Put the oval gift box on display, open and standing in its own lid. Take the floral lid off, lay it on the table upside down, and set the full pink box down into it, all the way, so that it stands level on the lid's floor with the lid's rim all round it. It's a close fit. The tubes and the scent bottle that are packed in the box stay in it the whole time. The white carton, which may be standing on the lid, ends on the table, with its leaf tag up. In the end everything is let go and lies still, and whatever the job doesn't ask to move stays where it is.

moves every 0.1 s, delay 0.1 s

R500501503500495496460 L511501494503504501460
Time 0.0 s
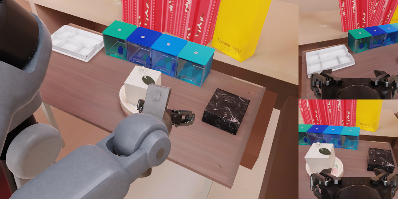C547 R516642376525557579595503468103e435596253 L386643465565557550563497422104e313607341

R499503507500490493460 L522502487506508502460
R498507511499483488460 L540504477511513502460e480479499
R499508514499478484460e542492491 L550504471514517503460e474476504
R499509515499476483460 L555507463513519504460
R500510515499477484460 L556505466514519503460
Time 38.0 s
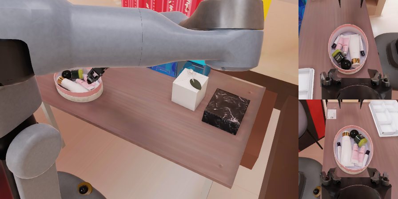C547 R451666432455582534555495584076e535564342 L403665463544586475444505417077e296569440

done
